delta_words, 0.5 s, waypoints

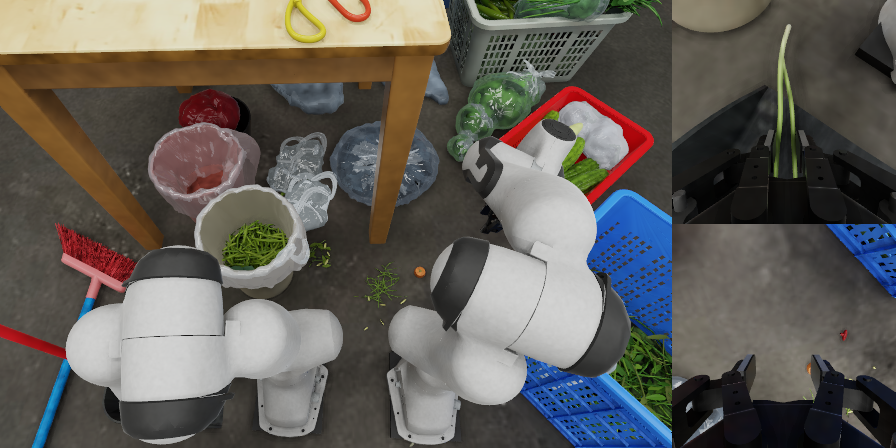R 385 933 521, -12 99 -5, -18 -7 -98, 49. L -345 1101 242, 37 88 30, 60 2 -80, 19. Camera 1146, 0 88 48, 100 0 0

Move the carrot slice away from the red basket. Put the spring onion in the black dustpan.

R right 56 up 67 near 7 tipnear 3 cw 8 tipright 4 close 1 L left 16 down 1 near 14 tipnear 2 cw 1 tipleft 2 close 1
